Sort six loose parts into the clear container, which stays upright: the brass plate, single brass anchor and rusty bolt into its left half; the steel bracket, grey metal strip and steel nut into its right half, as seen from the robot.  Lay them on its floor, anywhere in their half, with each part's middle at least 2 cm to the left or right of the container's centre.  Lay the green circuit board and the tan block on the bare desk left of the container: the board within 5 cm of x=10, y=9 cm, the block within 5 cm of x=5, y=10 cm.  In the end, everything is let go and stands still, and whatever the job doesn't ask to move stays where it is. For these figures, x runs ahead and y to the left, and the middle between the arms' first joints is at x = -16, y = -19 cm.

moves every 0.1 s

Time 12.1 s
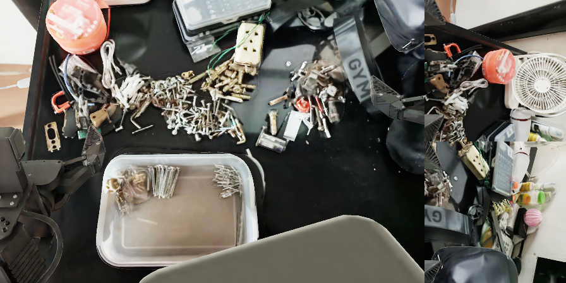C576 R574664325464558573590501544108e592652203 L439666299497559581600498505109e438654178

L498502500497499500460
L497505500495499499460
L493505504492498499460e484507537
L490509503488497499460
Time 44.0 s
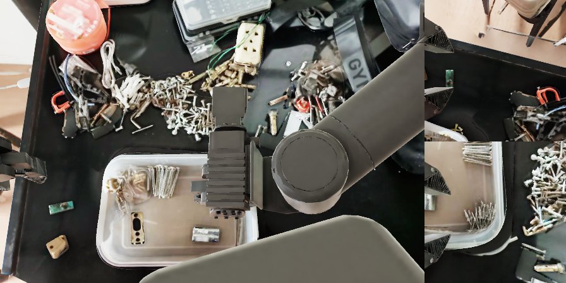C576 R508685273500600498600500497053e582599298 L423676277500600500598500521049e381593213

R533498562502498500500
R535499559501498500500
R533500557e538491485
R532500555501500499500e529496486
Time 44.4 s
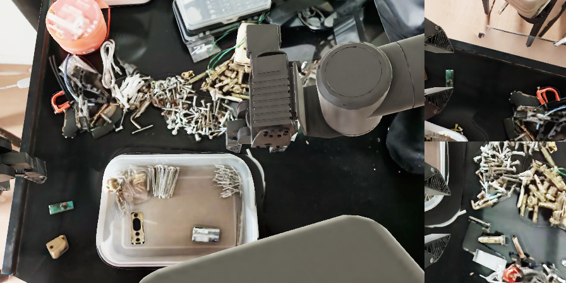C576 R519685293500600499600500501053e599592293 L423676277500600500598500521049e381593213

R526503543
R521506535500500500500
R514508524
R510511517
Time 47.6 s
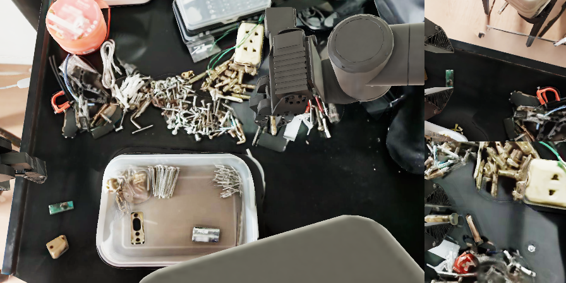C576 R529700309500600500600500502022e602599290 L423676277500600500598500521049e381593213

hold
R500500499500500500478
R500500500500500500478
R500500500500500500487
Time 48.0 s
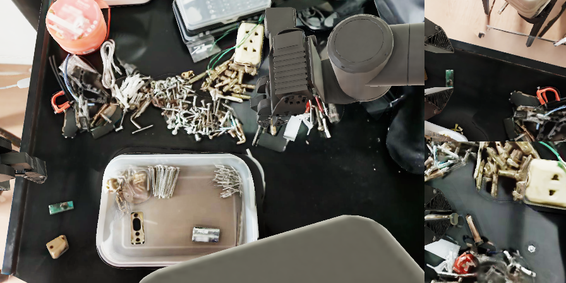C576 R529700309500600500600500502010e602599290 L423676277500600500598500521049e381593213

R500500500500500500490
R500500500500500500490
R500500500500500500490
R500490500
R500481500
R492467495
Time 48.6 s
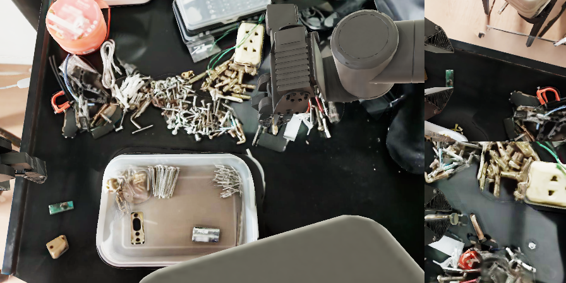C576 R529695308501600499600499502011e602598290 L423676277500600500598500521049e381593213

R486458489501501502490
R469467474501501504490
R457480462501502504490
R450492450500501504490e470521511
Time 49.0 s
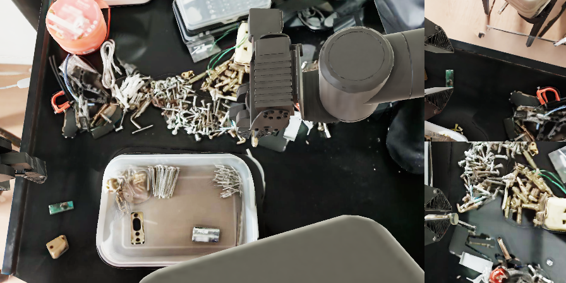C576 R516684297496600501600504498010e598597292 L423676277500600500598500521049e381593213

R450498449499501504490e463526511
R450500447498501504490
R450499448499501504490
R450499447499501504490
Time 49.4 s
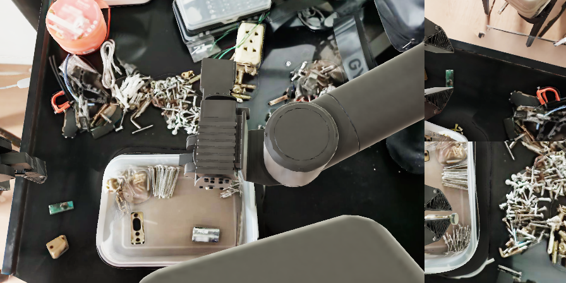C576 R495684278491600501599509494011e580607296 L423676277500600500598500521049e381593213

R452500446499501503490
R453505448499501503490e432512499
R455510451499501503490e433509493
R471521470
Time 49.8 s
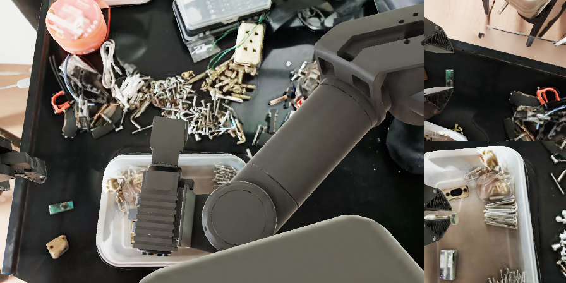C576 R477687259486599501599514491011e556613295 L423676277500600500598500521049e381593213

R485531483
R497530494
R500523497
R501515499
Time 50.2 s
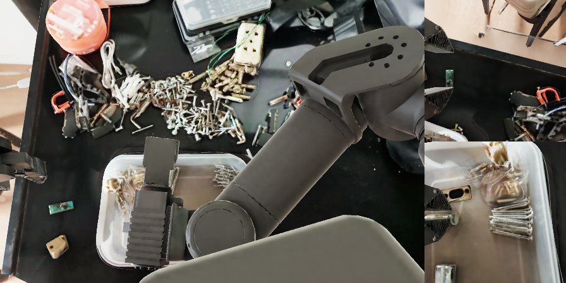C576 R475697256486599501599514491011e551618292 L423676277500600500598500521049e381593213

R501510499
R500504499
hold
hold
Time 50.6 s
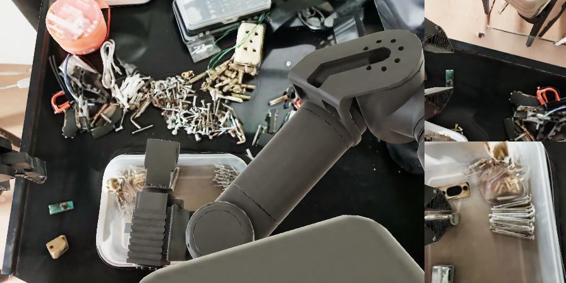C576 R475699256487599501599513491011e552619292 L423676277500600500598500521049e381593213

hold
R500500499500500501514
R500500499500500501511
R501490500500500500508
R501481500
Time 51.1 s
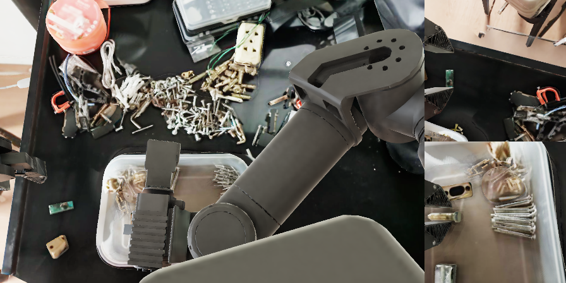C576 R475697255486599500599514491020e552618292 L423676277500600500598500521049e381593213

R503469506500503500500
R508463511500506500500
R523471530500512499500
R538483545499517498500
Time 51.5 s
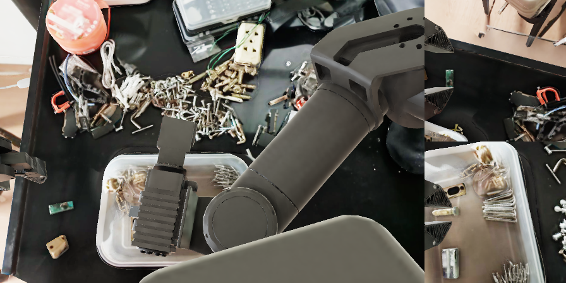C576 R482686263488599501597512479020e559613295 L423676277500600500598500521049e381593213

R546493553498523498500
R546496553498525498500e552487503
R547498552498526497500e548488499
R546496554499527497500
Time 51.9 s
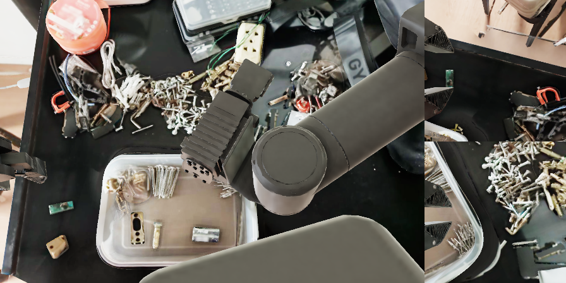C576 R501684284492600502584507446020e579609296 L423676277500600500598500521049e381593213

R547498553498527497500
R548500552498527497500
R547500552499526497500
R546499550498524497500
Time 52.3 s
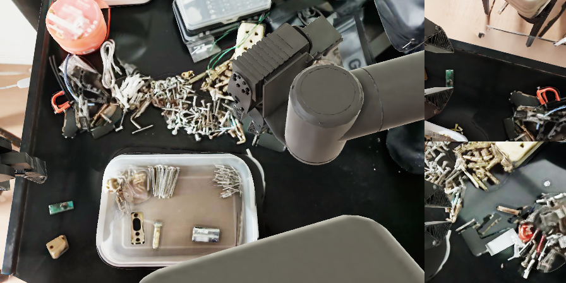C576 R519685305498600501559502419020e594608292 L423676277500600500598500521049e381593213

R538501542498518498500
R531504536499513499500e518505489
R522509523500508499500e511509491
R516513514499506499500
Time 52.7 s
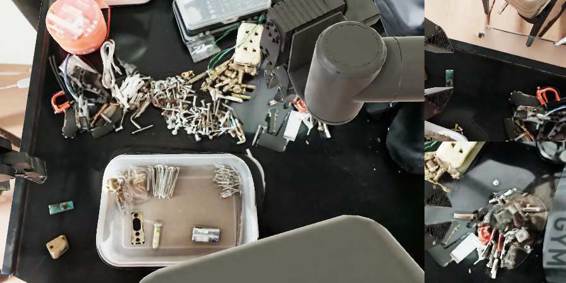C576 R530687318500600500545500411020e600609289 L423676277500600500598500521049e381593213

R507510506499503500500
R504507504
R501504501
R501501501
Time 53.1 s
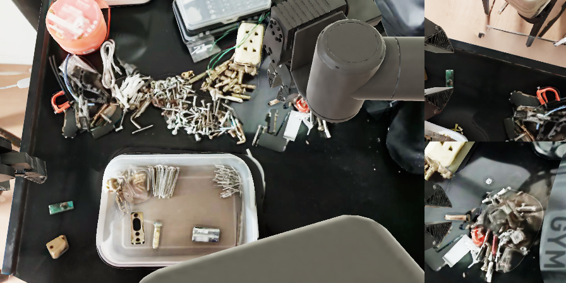C576 R532690319500600500543500410020e600610288 L423676277500600500598500521049e381593213

hold
hold
R501508501500501500500
R501516501
R501518499500502500500
